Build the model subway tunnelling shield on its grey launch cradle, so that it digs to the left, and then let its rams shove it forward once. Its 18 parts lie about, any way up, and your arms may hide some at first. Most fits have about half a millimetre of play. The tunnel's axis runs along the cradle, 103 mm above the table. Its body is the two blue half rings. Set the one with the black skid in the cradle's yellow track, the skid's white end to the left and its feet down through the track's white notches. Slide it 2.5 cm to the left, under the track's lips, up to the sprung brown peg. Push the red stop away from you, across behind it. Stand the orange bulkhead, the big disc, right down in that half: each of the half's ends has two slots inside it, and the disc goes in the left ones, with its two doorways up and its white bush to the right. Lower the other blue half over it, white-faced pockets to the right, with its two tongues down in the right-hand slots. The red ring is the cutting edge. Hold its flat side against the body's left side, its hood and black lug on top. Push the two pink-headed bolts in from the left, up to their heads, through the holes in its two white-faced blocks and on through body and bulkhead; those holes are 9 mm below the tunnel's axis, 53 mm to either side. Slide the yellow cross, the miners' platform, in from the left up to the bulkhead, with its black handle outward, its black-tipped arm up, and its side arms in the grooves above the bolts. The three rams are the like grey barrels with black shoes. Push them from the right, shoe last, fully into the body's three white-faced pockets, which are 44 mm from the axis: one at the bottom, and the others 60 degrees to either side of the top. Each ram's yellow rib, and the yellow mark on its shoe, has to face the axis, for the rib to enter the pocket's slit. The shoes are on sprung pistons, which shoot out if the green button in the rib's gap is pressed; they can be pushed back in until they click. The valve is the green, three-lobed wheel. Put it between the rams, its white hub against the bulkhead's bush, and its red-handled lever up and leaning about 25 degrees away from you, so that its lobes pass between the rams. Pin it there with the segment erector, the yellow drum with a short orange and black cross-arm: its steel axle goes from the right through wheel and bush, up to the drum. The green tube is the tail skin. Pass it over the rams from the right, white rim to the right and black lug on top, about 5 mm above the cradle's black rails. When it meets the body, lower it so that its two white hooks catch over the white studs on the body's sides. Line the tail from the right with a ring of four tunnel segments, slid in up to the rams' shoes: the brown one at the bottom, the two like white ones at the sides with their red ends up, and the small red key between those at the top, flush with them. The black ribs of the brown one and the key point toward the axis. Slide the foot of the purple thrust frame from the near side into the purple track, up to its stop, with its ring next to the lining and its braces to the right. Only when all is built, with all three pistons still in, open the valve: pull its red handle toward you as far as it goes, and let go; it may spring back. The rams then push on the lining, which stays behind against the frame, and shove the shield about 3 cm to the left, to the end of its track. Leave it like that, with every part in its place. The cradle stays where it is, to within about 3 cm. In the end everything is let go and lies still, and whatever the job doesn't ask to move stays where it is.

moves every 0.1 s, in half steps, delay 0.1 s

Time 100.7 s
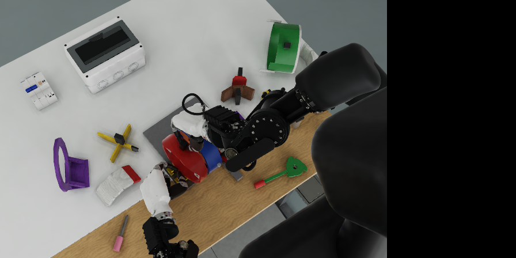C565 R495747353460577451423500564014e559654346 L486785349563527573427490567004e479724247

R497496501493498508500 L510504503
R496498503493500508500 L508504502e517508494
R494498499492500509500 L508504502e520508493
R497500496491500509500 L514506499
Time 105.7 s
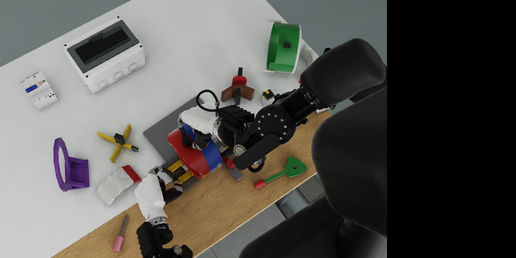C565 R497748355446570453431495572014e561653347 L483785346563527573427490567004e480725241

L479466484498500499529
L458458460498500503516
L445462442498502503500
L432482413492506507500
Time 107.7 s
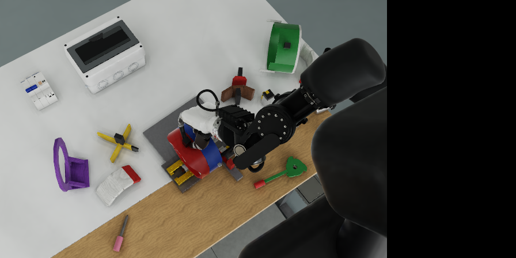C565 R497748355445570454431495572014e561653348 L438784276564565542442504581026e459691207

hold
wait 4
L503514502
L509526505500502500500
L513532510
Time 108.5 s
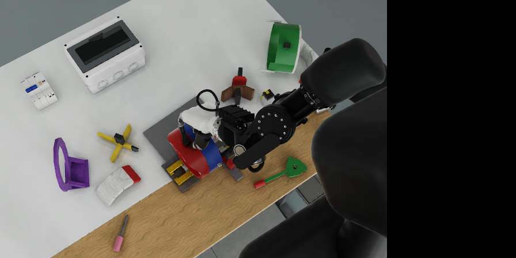C565 R497748355445570454431495572014e561653348 L438786276563565541442504581026e460692208

L514528512
L512522511
L509516508
L504506505
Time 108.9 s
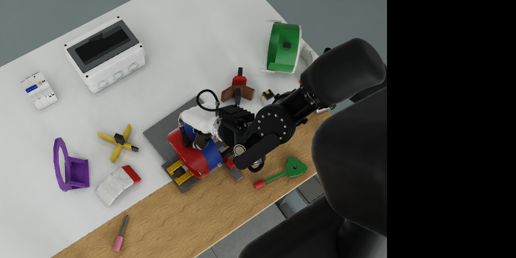C565 R497748355445570454431495572014e561653348 L440791277563565541442504582026e461697210

L503502504
hold
hold
L503498499501500498471
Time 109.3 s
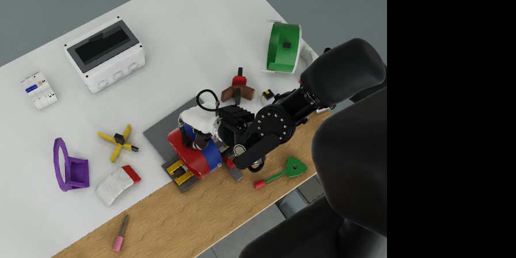C565 R497748355445570454431495572014e561653348 L441792278563565542442504582026e461698210

L503498499501500498471
L501500498500500500490
L501500498500500500490
L500500500500500500490
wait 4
L500480500
L500460500
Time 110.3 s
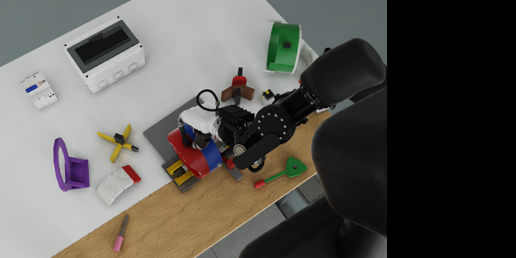C565 R497748355445570454431495572014e561653348 L441791278564565542443504582014e461697210

L500444509498502499490
L504438521499502497490
L510448560502502497490
L515468588502502497490
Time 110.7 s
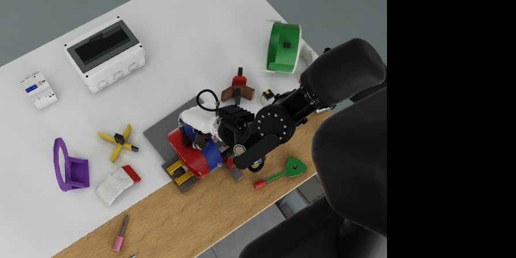C565 R497748355445570454431495572014e561653348 L442781283565563542443504582014e459691208

L519470621505504498490
L524470633506504497490
L528470637508502498490
L530470638508500498490
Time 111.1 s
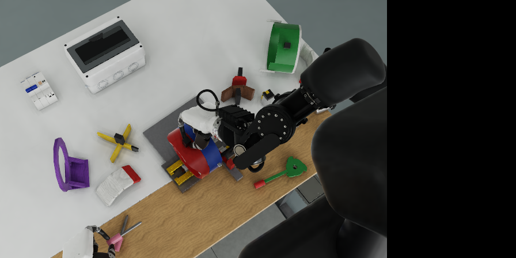C565 R497748355445570454431495572014e561653348 L445776304567562542444505582014e456695216

L536472632506500497490
L533472629
L530474613
L531474604503500499490
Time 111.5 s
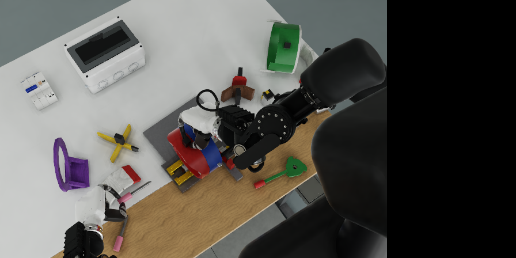C565 R497748355445570454431495572014e561653348 L451772328567560544443504582013e456704230

L533482585
L539488574502500501490
L538498556
L540500543
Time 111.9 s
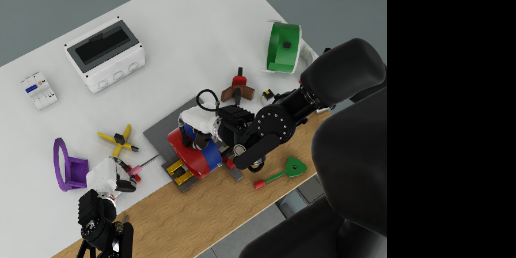C565 R497748355445570454431495572014e561653348 L457770344566560545442503581013e457708241

L524502523
L509498509
hold
hold
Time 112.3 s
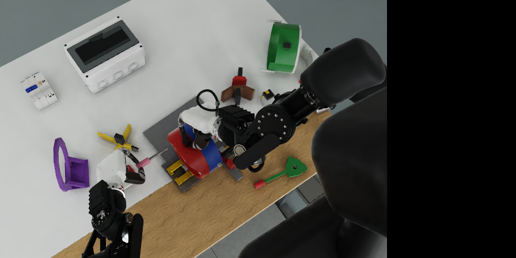C565 R497748355445570454431495572014e561653347 L461770347567560545442503582013e458710245

R500500500498500499490
R500498500499502497490
hold
hold
hold
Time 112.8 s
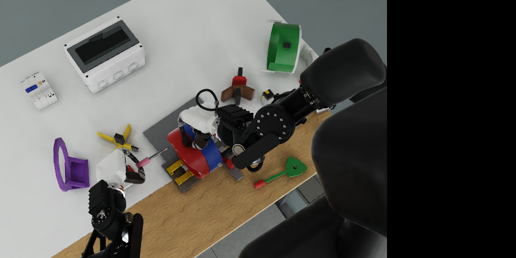C565 R497748355446570454432495573014e561653347 L461770348567560545442503582013e459710246

hold
L508504507500498500505
L514506512501496498500
L525504516503498495500
L525504516503498495500
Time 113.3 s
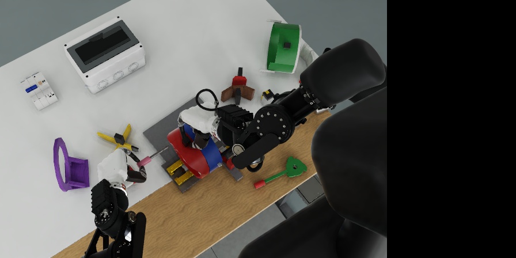C565 R497748355446570454432495573014e561653347 L462771349566559546441503581013e459711246

L520504513
L517502510
L513498510
L515498511
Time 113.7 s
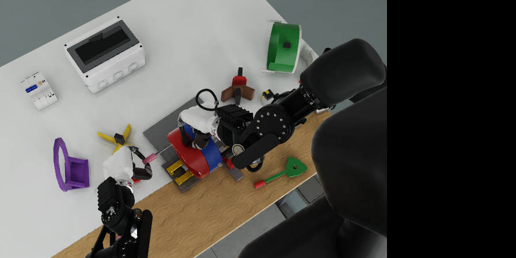C565 R497748355446570454432495573014e561653347 L465772351566558547440503580013e461712248

L511498509
L507500504
hold
hold
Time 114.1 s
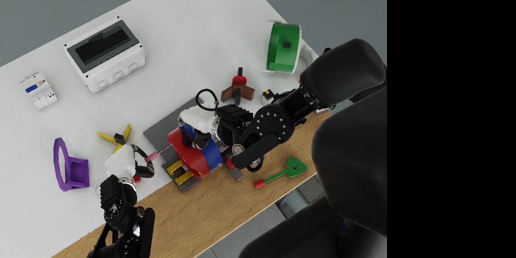C565 R497748355446570454432496573014e561653347 L466771352566558547440503580013e461713249

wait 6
L504500500
L508498502
L510500506
L512500507
L510498506
R500498500 L508496502
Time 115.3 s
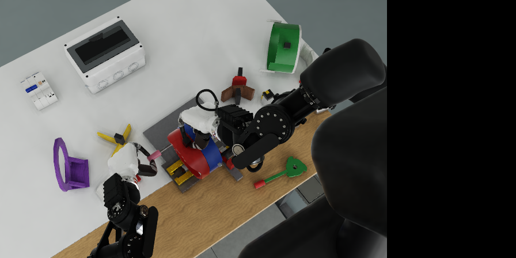C565 R497748355446570454432496573014e561653347 L468771353566558547440503580013e462713250

Re496490491 L507496504
R498498503e494492490 L505496507
R498500503 L505500507
R498502503 L504502505
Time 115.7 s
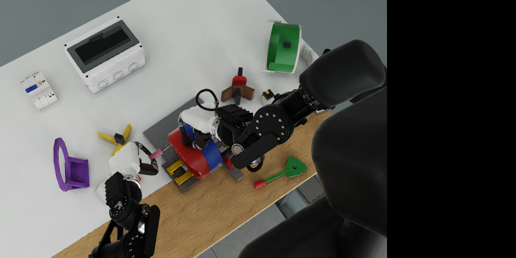C565 R497748355446570454432496573014e560652346 L469771354566558547440503580013e462713251

R500502500 L505502503
R501502498 L506502501
R504500497 L509500500
R504498497 L509498500
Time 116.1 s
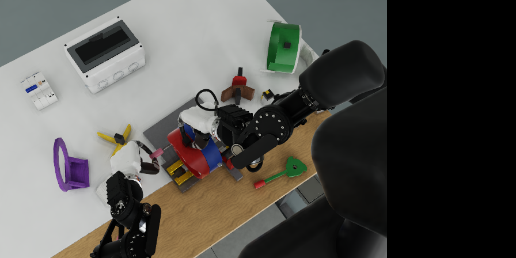C565 R497748355446570454432496573014e560652346 L469771354566558547440503580013e463714251

R500496500 L506496501
R499496502 L504496505
R498498503 L503498506
R498500503 L503500506
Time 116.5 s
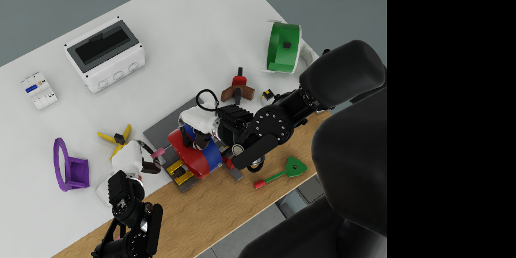C565 R497748355446571454432496573014e560652346 L470771355566558547440503580013e463714251

R499502502 L504502505
R500504500 L506504501
L504502500
R501500498 L504500500
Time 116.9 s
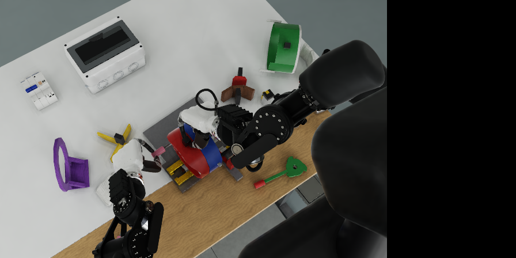C565 R497748355446570454432495573014e560652346 L470771355566558547440503580013e463714252

L505500498
L505500498
L504500500
L504500500
L504500500
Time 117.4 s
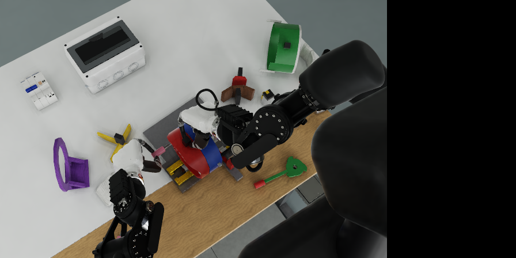C565 R497748355446570454432495573014e560652346 L470771355566558547440503580013e463714252

L504500500
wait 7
L504498500
L505496498
L506496501
L504498505
L502502505
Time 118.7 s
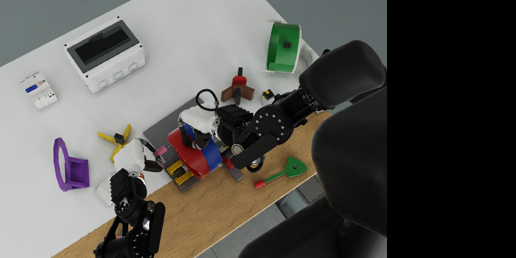C565 R497748355446570454432496573014e560652346 L472771355567558547440503580013e464714252

L500504504
L499504502
L500504500
L501502498
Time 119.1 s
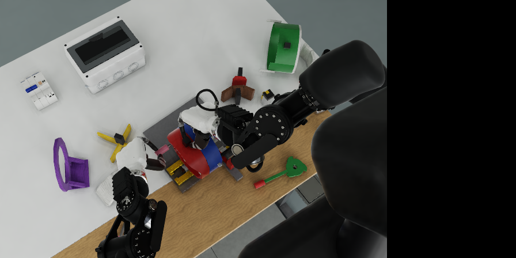C565 R497748355446570454432496573014e560652346 L473771356567557547441503580013e464714253

L501500498
L500500500
L501498503
L502500505
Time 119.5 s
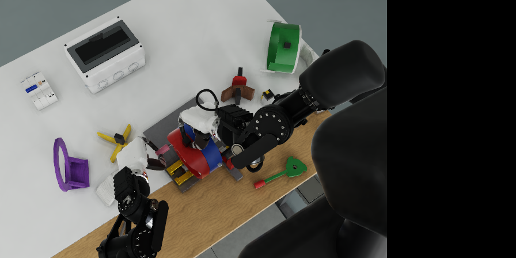C565 R497748355446570454432496573014e560652346 L473771356567558547440503580013e464714253

L502502508
L502502505
L501504503
L498502499
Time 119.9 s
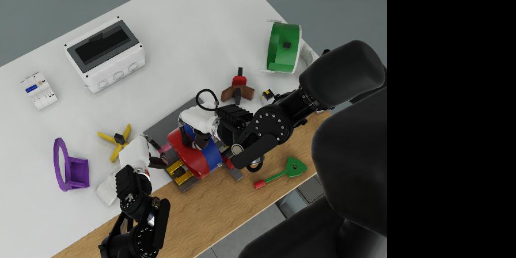C565 R497748355446570454432496573014e560652346 L474771358567557547441503580013e465715254

hold
L495500497
L495502497
L495502497
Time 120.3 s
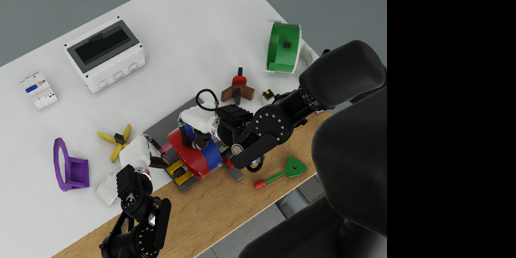C565 R497748355446570454432496573014e560652346 L474771358567558547441503580013e465715255

L495502497
L495502497
L497502498
L496502500
L496500500
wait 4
L500500500
L504498500
L505498503
L505498507
L507500508
L509502508
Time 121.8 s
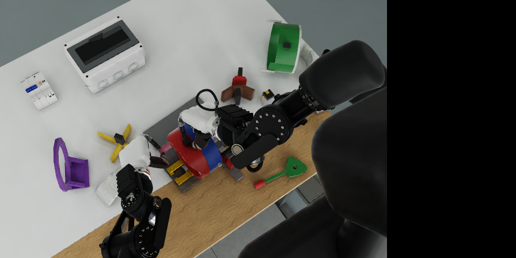C565 R497748355446570454432496573014e560652346 L474771358566558547440503580013e465715255

L512502507
L513502505
L516500504
L517498503
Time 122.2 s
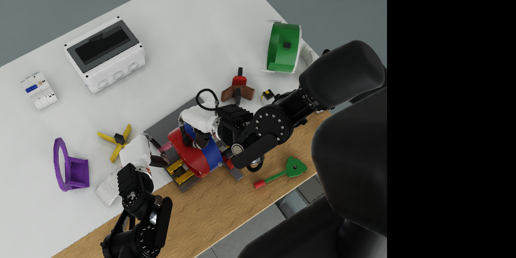C565 R497748356446570454432495573014e560652346 L475771358566558547440503580013e465715255

L518496505
L518496508
L519496511
L519498511
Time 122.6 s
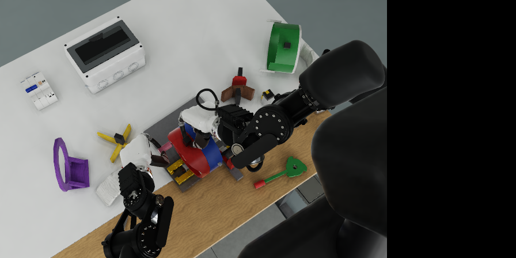C565 R497748356446571454432495573014e560652346 L475771359565559548439503579013e466715256

L519500511
R497500496 L520500509
R496498495 L519498506
R496498495 L519498504
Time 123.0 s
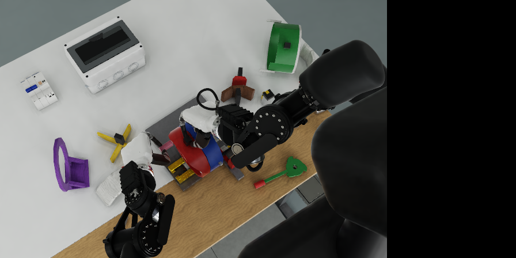C565 R498748356446571455433496574014e560652346 L475771360565559548439503580013e466715257

R496498495 L519498504
R496498495 L519498504
R496498495 L519498504
R496498495 L519498504
R496498495 L519498504
R496498495 L519498504
R496498495 L519498504
R497498496 L519498504
R497498496 L519498504
R496498495 L519498504
R495498497 L519498504
R497498498 L519498504
R497498496 L519498504
R497498496 L514498503501502498521
R497498498 L508500502500500500521
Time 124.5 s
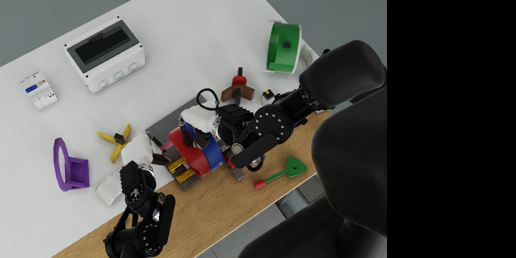C565 R498748356446571454432496574014e560652346 L475771360565559548439503579014e466715257

R497498498 L503500502500500500512
R503502506 L494498503
R503502504 L496496503
R503502504 L498494503
